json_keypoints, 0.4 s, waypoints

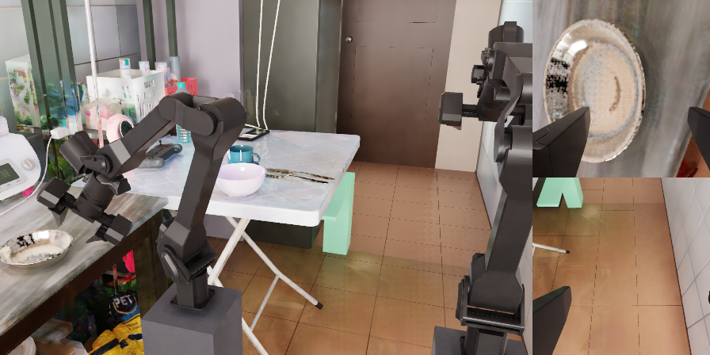R 358 -245 289, 77 1 -63, 1 -100 -1, 86. L 65 552 74, 14 62 -77, 27 -77 -58, 61. Camera -688 -111 531, 90 28 -34, 30 -95 0
{"right": {"points": [264.7, -246.9, 364.7, 357.1, -192.2, 289.2, 358.0, -298.2, 288.1]}, "left": {"points": [47.8, 476.7, 165.8, 75.6, 520.3, 50.1, 53.8, 582.9, 96.9]}}

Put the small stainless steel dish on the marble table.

{"right": {"points": [264.7, -246.8, 364.8, 357.1, -192.0, 289.5, 358.1, -298.0, 288.3]}, "left": {"points": [45.5, 467.0, 201.9, 73.1, 510.8, 86.4, 51.6, 572.6, 132.5]}}
